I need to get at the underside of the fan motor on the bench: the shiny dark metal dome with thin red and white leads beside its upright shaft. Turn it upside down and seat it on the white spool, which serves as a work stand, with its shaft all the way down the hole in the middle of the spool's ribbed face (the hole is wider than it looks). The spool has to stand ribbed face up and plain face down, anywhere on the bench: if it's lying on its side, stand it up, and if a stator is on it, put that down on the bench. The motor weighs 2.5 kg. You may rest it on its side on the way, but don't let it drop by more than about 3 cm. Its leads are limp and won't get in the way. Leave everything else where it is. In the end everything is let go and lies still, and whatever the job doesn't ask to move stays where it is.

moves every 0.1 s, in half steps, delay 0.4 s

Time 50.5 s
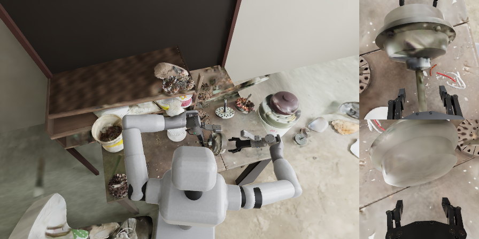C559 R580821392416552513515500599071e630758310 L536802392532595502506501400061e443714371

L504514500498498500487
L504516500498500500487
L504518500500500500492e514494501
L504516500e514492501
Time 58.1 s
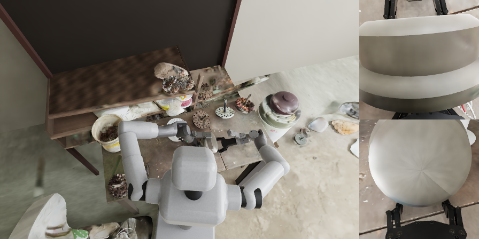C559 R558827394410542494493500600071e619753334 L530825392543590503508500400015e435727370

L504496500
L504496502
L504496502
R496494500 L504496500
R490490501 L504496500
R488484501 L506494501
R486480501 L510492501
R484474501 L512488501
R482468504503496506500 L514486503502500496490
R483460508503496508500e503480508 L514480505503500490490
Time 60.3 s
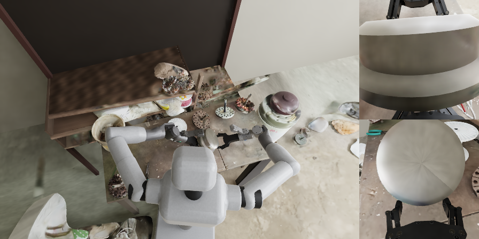C559 R557809393408539493494502600073e626743331 L531816393570572505508499400015e419731363

R480452500503498508500 L518448500505502463490
R478456500501498508500e502480502 L516448501505502463490
R480458500501498506500e502480502 L514448501505500465490
R482462498500498504500 L514448499505500465490
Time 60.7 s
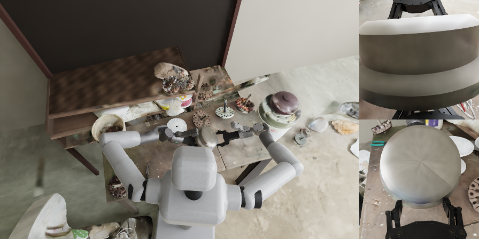C559 R555800393407535493493501600073e628740329 L531812393582556507509499400015e412736358

R482464498501500506500 L514448499505502463490
R480468500 L512448503505502463490
R482470502500500504500 L512450503507502465490
R484474501 L510450503505500465490
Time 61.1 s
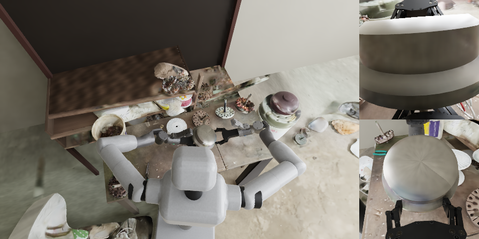C559 R552792393405531492492501600073e629737329 L531807393592539508509499400015e409740354

R486478501500500504500 L510454501505500467490
R490484501 L510460501504500474490
R494488501 L510462503504502478490
R496492502500502502500 L512464505504500482490
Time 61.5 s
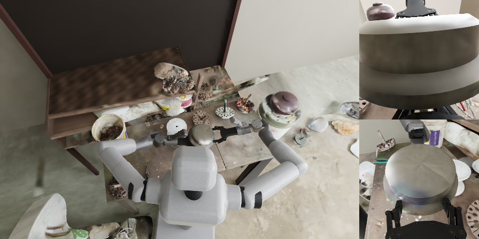C559 R547785393404528492492500600073e629735328 L531804392598520508509499400015e408745352

R500494502 L512464505503500486490e504514496
R531498507500512502500 L511466505503500490490
R561500512500524504500e526490455 L511466505503500492490
R553504509500520502500 L509468505503500492490
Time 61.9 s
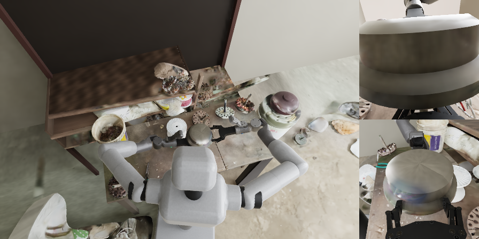C559 R545782393404526492492500600072e630734327 L531802392599507508508499400015e409750351

R549504510500522502500 L509470505503500492490
R554496517501530506500 L508474503501500494490
R547502512498522504500 L508478503
R537506507498518502500 L508464503
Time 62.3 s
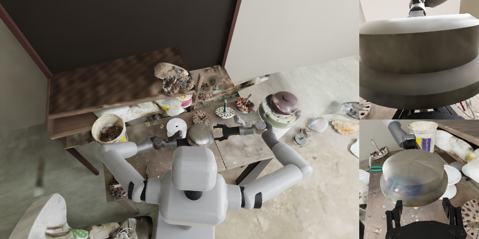C559 R551781394403524502502500600072e633733323 L531801392600504508508499400015e409751351

R537502511500522502500 L506458501
R541504508500520502500 L504456502
R531504507500516502500 L502462504
R518504504500508500500 L502466504
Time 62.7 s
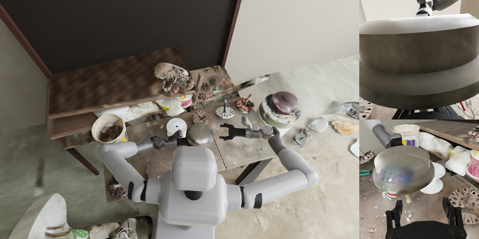C559 R560780397404520517518500598072e636732315 L531800392600503508508499400015e409751351

R508504499 L504468502
R504504500 L502468504
R504504500 L502470504
R504504500 L502470504
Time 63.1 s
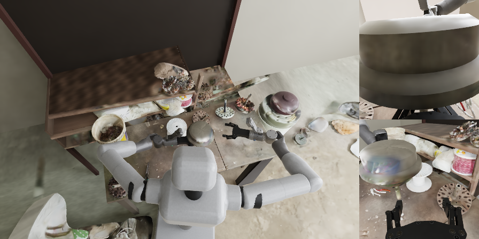C559 R566779400406519529530500595072e637731310 L532795392600503508508499400015e408749350

R504504500 L502470502
R502504498 L502472502
L502478504
L502484504
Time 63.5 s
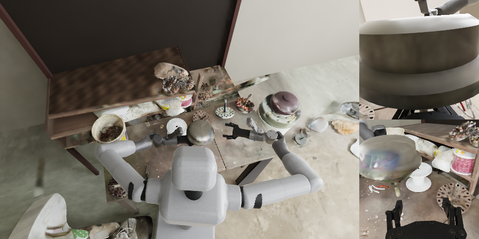C559 R566779400406519530530500595072e638731310 L532791392600503508508499400015e407747350

L502486504
L502486504
L502488504
L502490502
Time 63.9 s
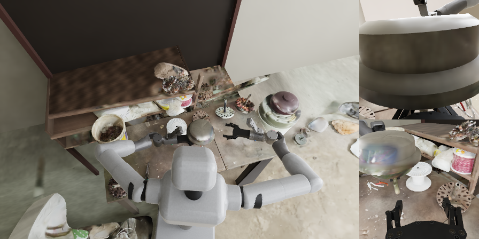C559 R566780399406519530530500595072e638731310 L532789392600502508508499400015e406747350

L502492502
L502494500
L500494502
hold
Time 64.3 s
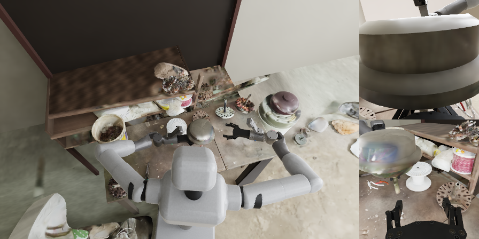C559 R566780399406519530530500595072e638731310 L532789392600502508508499400015e406747350

hold
hold
hold
L494498505502496500490
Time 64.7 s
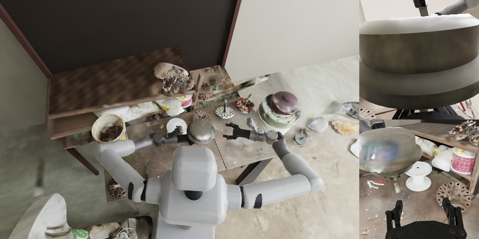C559 R566780399406519530530500595072e638731310 L532788393600501508508499400015e406746350

L489496509502492500490
L474490522500484500490
L463486532500478500490
L452484541500474500490
L448482545500470500490
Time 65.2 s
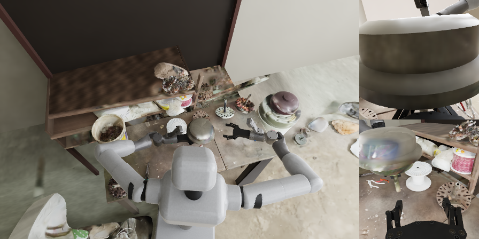C559 R566780399406519530530500595072e638731310 L531787393599501510510500401015e405746349

L468488525502482500490
L468490525502484502490
L459490532502478502490
L444494547502472500490
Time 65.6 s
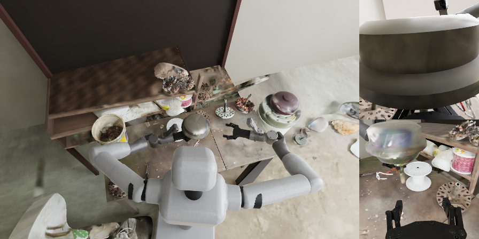C559 R566780399406519530530500595072e638731310 L523785401596501527527499404015e401744344

L440498550502472500490
L448502541502476502490
L455502536502480502490
L472500523502488500490e493508487
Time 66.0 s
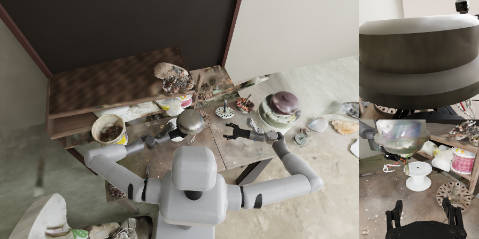C559 R566780399406519530530500595072e638731310 L515782408591501542542499409015e397742340

L478502518502492500490e495510488
L476506518502490502490
L472510521502490504490
L478508518502492502490
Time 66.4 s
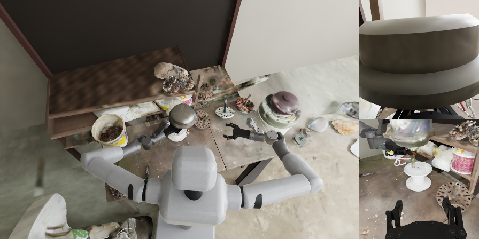C559 R566780399406519530530500595072e638731310 L505783417582502557557499418015e394741336

L485506513
L489504509
L491506509504498502490
L491506509
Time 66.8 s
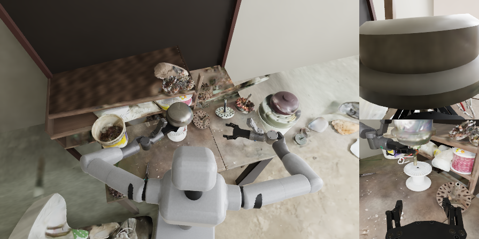C559 R566780399406519530530500595072e638731310 L500784421578502562563499422015e394742335

L495504507
L494502505
L494502505502500502490
L496502504
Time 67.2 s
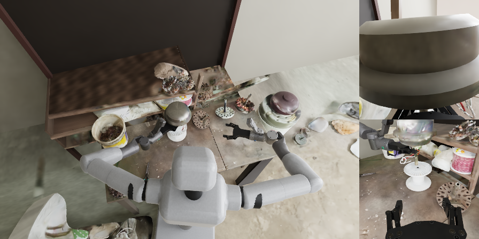C559 R566780399406519530530500595072e638731310 L498785423577502564564499423015e394743335

L498502502
hold
hold
hold
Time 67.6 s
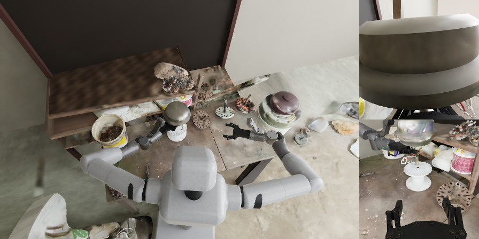C559 R566780399406519530530500595072e638731310 L497786423576502565565499424015e394743335

L500506502
L500510504
L499514506
L498510502
L500506500
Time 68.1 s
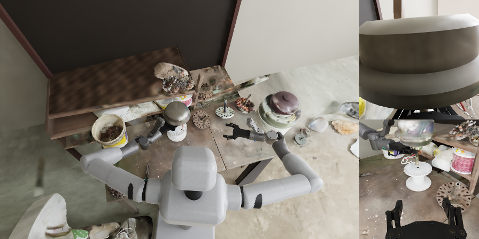C559 R566780399406519530530500595072e638731310 L496786424576502565565500424015e394743335

hold
hold
hold
hold
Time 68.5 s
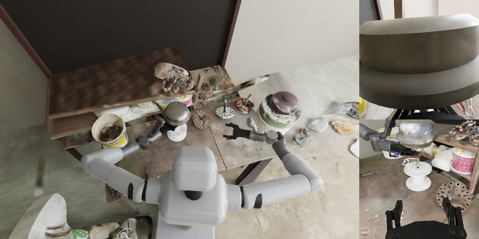C559 R566780399406519530530500595072e638731310 L496788425576502565565500424015e395744336

L502508496
L502514496
L500514496
L498514498
L498514500
L500514500
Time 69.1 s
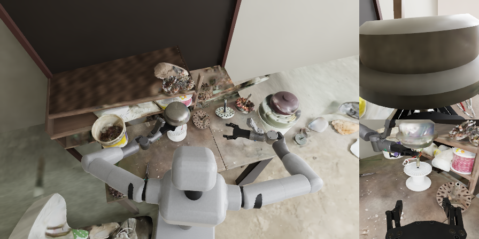C559 R566780399406519530530500595072e638731310 L496789424576501564564500424015e395744336

L500516500
L500516500
L500514498
L500516498
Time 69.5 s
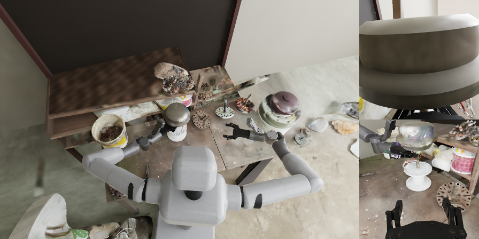C559 R566780399406519530530500595072e638731310 L496791424576501564564500424015e395745336

L500518498
L500516500
L500516498
L500516498
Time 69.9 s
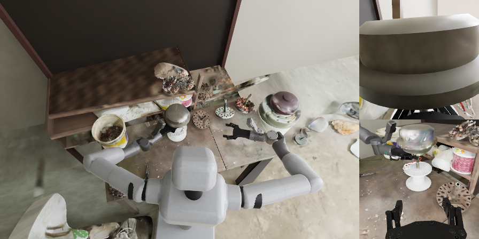C559 R566780399406519530530500595072e638731310 L496793424576501565565500424015e396746337

L500514498
L500516500
L500516500
L500514498
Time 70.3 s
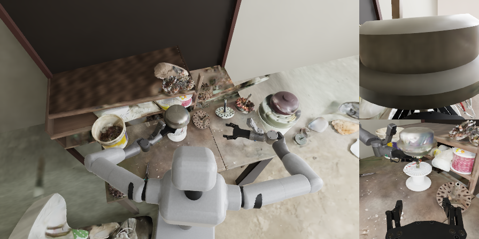C559 R566780399406519530530500595072e638731310 L496796424576501565565500424015e397747338

L500516498
L500516498
L500516498
L500516498
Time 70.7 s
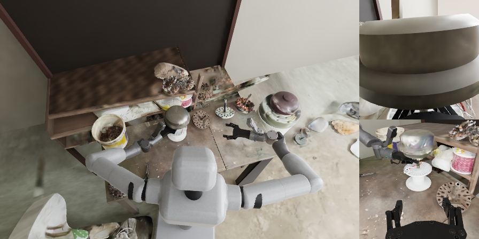C559 R566780399406519530530500595072e638731310 L496798424576501565565500424015e398749338

L500518498
L500516498
L502516498
L502516498
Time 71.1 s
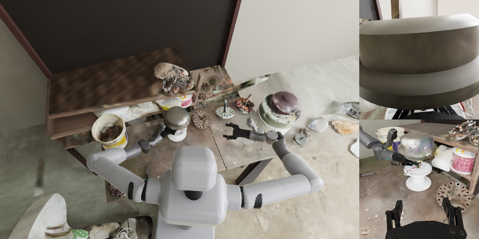C559 R566780399406519530530500595072e638731310 L496801424576501565565500424015e399750339

L502514498
L500516496
L500518496
L500516498
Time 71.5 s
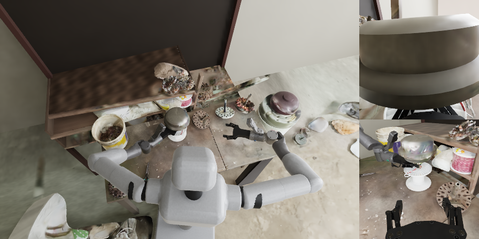C559 R566780399406519530530500595072e638731310 L496803425576501565565500424015e399751339

L502518498
L500526496
L500500500500500500490
hold
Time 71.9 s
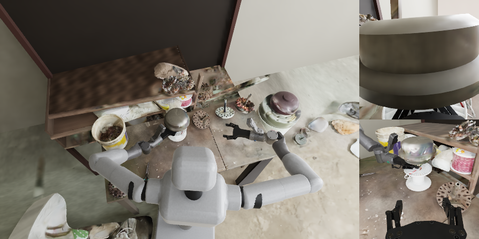C559 R566780399406519530530500595072e638731310 L496805425576500565565501424015e400752340

hold
hold
hold
hold
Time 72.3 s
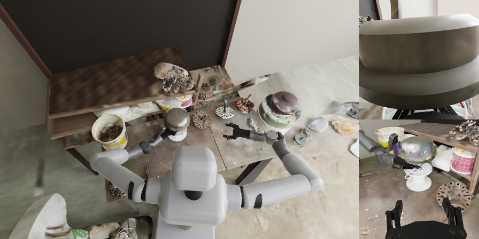C559 R566780399406519530530500595072e638731310 L497805425576499565565501424015e401753340

hold
hold
R477516508500502502500 L500506500
R453532514 L498508498
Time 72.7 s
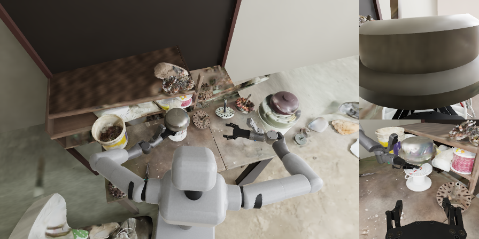C559 R566780399406519530530500595072e637731310 L497805425576499565565501424015e401753340

R437542510 L498512498
R435540510498500500500 L496514496
R437540512 L496518496
R437540510500500502500 L494520497496500502490
R437540512500502502500 L493524495
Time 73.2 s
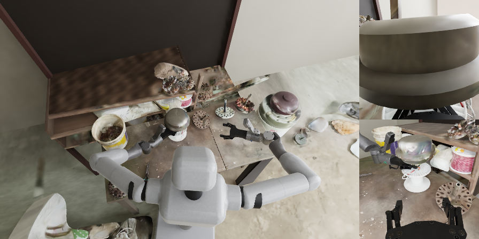C559 R561784402407518532532499595072e636733313 L497805425576499564564501424015e401753340

R439544512 L493526495494500505490
R439540512498502500500e476538528 L491528493494500505490
R439540512e474540526 L491532493494500505490
R439538514500502502500 L491534491494498505490
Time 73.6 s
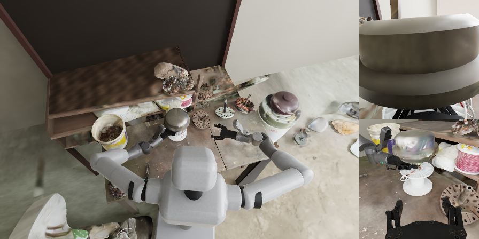C559 R549792405407518533534499594072e633737320 L497805425577498564564501423015e401753340

R439540516 L489536491494498505490
R439540514500502502500 L489536491494500505490
R439540514 L491536491492500505490
R443538509 L491536493493498507490
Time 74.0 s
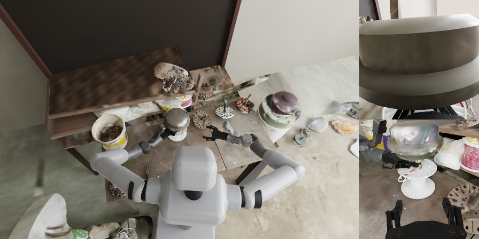C559 R537800407408518535535500594072e629744326 L496805425577498564564500423015e401753340

R463524507 L491536493493498507490
R470520507500502500500 L491536493495500507540
R471520509 L491536493494500505540
R468518503e478526506 L491532493494498505540
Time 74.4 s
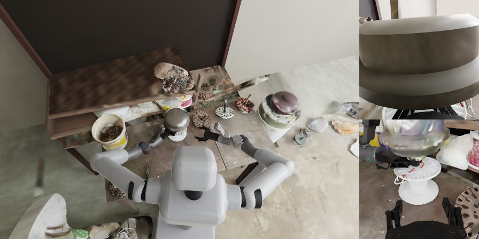C559 R526808411408517536537500593072e622750332 L496805424577497564564500423015e401753340

R474516504e482524504 L493534493493498507532
R480512506 L495530490492500505519
R482508504 L497530490494500505509
R486506505500502502500 L495530490494500505500
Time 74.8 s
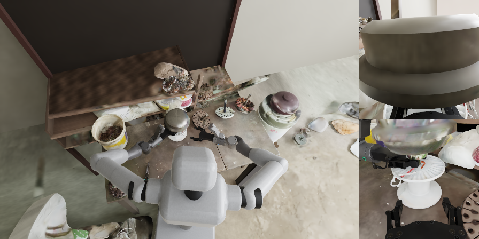C559 R519812412409518537538500593072e618754335 L496805425577497564564501423047e401753340

R486506505 L495530490494500505500
R484506503 L495530490494502505500
R484506505 L495530490494502505500
R490504503 L495530490494500505500
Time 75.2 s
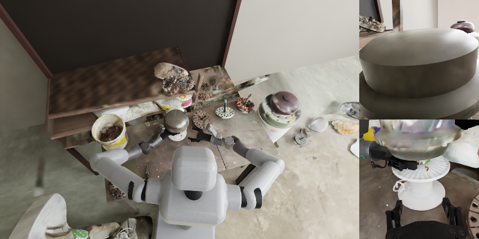C559 R516815413409517537538500593072e615757336 L496805425576497565565500424073e401753340

R494500503 L495530490494500505500
R496498502 L495530490494500505500
R496498502 L495530490494500505500
R496498502 L495530490494500505500
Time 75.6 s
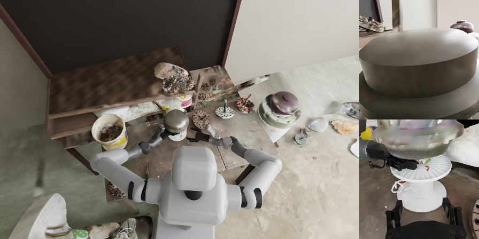C559 R514817413409517538538500592072e613759337 L496805425576497564564500423073e401753340

R496496500 L495530490494500505500
L495530490494500505500
L495530490494500505500
L495530490494500505500
L495530490494500505500
L495530490494500505500
L495530490494500505500
L495530490494500505500
L495530490494500505500
L495530490494500505500
L495530490494500505500
L495530490494500505500
R473504515 L495530490494500505500
R446506527 L495530490494500505500
R457500518 L495530490494500505500
R463500517 L495530490494500505500
R462504524 L495530490494500505500
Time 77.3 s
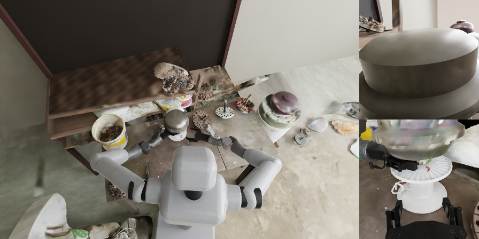C559 R513817414409517538538500592072e612759337 L496805425576497564564500424073e401753340

R457500518 L495530490494500505500
R467500517 L495530490494500505500
R473502517 L495530490494500505500
R475502514 L495530490494500505500
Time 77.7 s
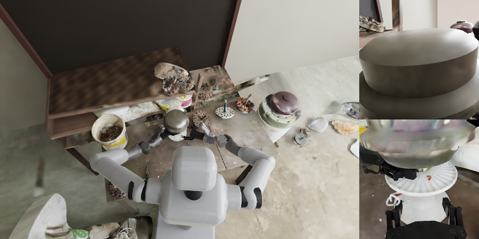C559 R504818418409517538538500592072e606761341 L496805425576497564564500424073e401753340

R485502509 L495530490494500505500
R487500507 L495530490494500505500
R487500507 L495530490494500505500
R485500507e488510499 L495530490494500505500
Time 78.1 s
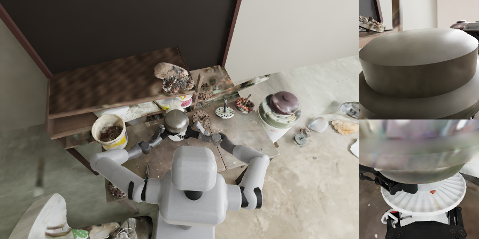C559 R497818420409517537538500593072e600763344 L496805425576497564564500424073e401753340

R487500509e488512499 L495530490494500505500
R486504505 L495530490494500505500
R486504503 L495530490494500505500
R492504501500500500460 L495530490494500505500
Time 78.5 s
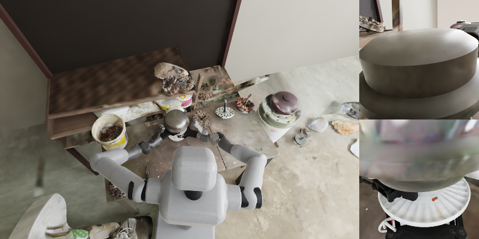C559 R494818422409517538538500592072e597764345 L496805425576497564564500424073e401753340

R498504500500500500460 L495530490494500505500
R500504500498500500460 L495530490494500505500
R500504500498500500460 L495530490494500505500
R500504500500500500460 L495530490494500505500
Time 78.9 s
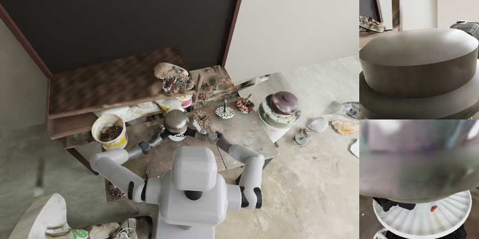C559 R492818423409516538538500592066e595765345 L496805425576497564564500424073e401753340

R500504500500500498460 L495530490494500505500
L495530490494500505500
L495530490494500505500
L495530490494500505500
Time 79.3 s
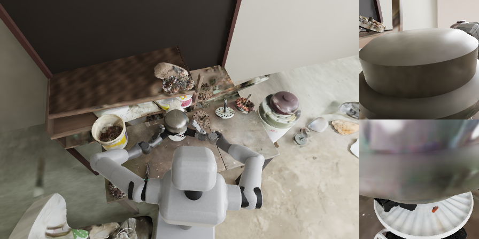C559 R492818423409516538538500592059e595765345 L496805425576497564564500424073e401753340

L495530490494500505500
L495530490494500505500
L495530490494500505500
L495530490494500505500
L495530490494500505500
L491524489493500509500
L485520487491500511500
L474518478493500509500
L467516473496500504500
L461514467
L454512462
L446510455
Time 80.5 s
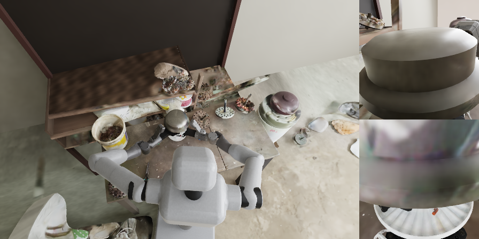C559 R492818423409516538538500592059e595765345 L495805424576502564564500424073e399752339

L445510445494500503500
L458512460494500503500
R500502500500500500514 L460504459
R500502500500500500514 L453492452
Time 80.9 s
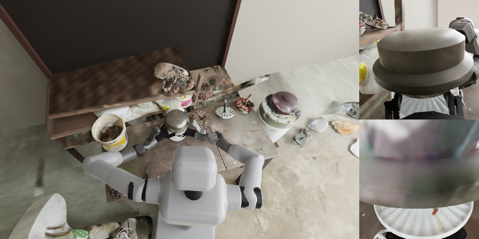C559 R492818423409516538538500592059e595765345 L487804419576501565565501424073e395748334

R502502500500500500512 L443490449
L467502467
L489514485
R527496487 L499516492
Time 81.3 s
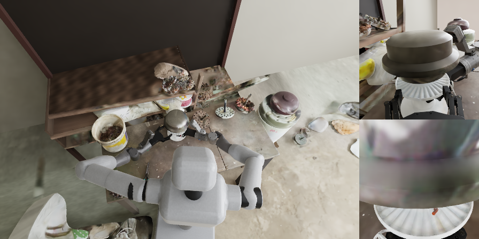C559 R492818423409516538538500592064e595765345 L479801411576501565565500424073e390743327

R554494477 L497518492
R545498484 L497518492
R543496482 L497518492
R554492473 L499512494
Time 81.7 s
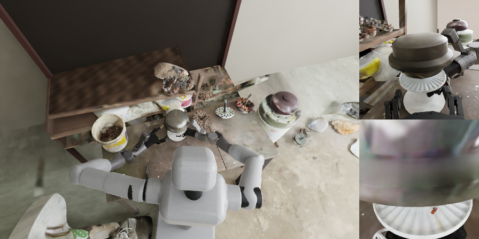C559 R493818423409517538538500592071e596765345 L473799407576502565565501424073e387739321

R545498484 L500508496
R543494482 L498504498
R546488474
R550492479e539494468
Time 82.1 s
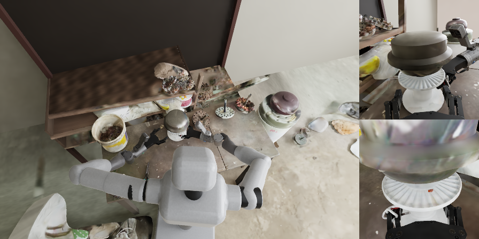C559 R502817419409516538538500592071e604763342 L473800406576503565565500424073e387739321

R537490483e531496471
R531484487
R529486489
R521488492
